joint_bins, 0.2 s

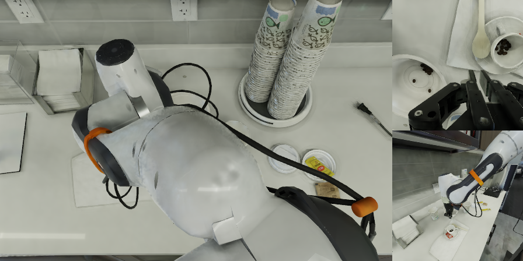R joints 25 32 8 -101 -8 134 8, 563 352 107, 1 -2 -100, -50 86 -3, 15. Camera 204 157 893, 44 7 -89, 14 -99 -1

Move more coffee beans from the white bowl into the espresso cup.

122 137 127 144 129 123 120 44
